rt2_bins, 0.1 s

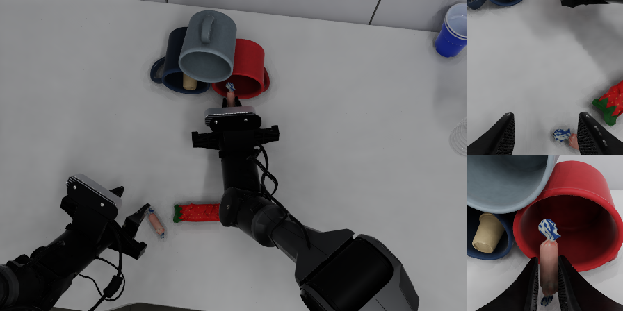R 478 44 47, 91 22 -34, 22 -97 -3, 13. L 279 181 68, 69 -33 -64, -43 -90 -1, 45. Camera 105 -9 874, 32 4 -95, 13 -99 0

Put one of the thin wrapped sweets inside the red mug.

0 138 128 127 128 128 128 255 128 128 128 128 128 128 139
